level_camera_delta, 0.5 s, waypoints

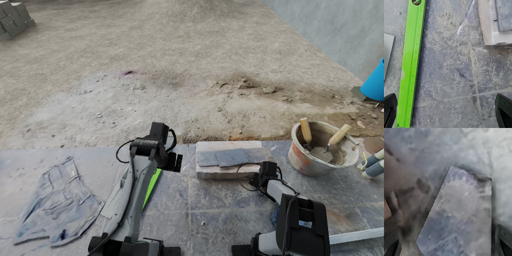R 354 853 328, 28 91 31, 73 1 -68, 91. L -119 614 337, 5 95 32, 99 0 -15, 98. Camera 868, -1 75 66, 100 2 0

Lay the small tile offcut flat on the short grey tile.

R499504496498500500434 L500500500
